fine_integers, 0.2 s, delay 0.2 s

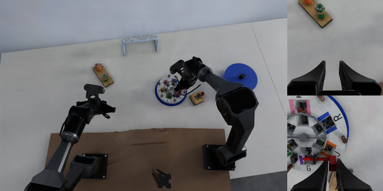R 344 -182 68, 1 0 -100, 57 -82 0, 12. L 256 228 142, 43 -11 -90, -24 -97 0, 24. Camera -11 44 991, 33 -1 -95, -7 -100 -1
34444,-18197,6754,29961,9338,71,1155,25599,22754,14196,29849,-3606,6942,2364

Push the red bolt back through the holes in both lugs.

33779,-17138,6752,30029,9296,61,0,25607,22759,14198,29851,-3609,6947,2368
